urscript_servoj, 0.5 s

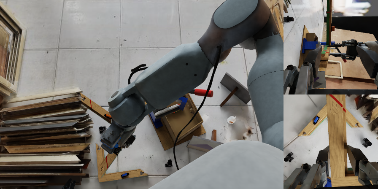R joints 17 64 -91 102 30 -38 -32, 321 -7 195, -4 18 -98, 90 43 4, 30. L joints 87 -44 -3 -74 -97 22 62, 283 191 218, 62 -78 0, 0 -1 100, 59. Camera 105 27 1190, 32 -18 -93, -50 -87 0
servoj([0.2945, 1.1226, -1.5834, 1.7852, 0.5204, -0.6641, -0.5519]) # right
rq_move(180) # right
servoj([1.5126, -0.7670, -0.0583, -1.2923, -1.6869, 0.3810, 1.0894]) # left
rq_move(106) # left

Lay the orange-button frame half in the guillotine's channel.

servoj([0.4476, 1.3749, -1.7314, 1.7294, 1.2473, -0.7227, 0.0168]) # right
rq_move(255) # right
servoj([1.5045, -0.7551, -0.0328, -1.2923, -1.7056, 0.3671, 1.0894]) # left
rq_move(105) # left
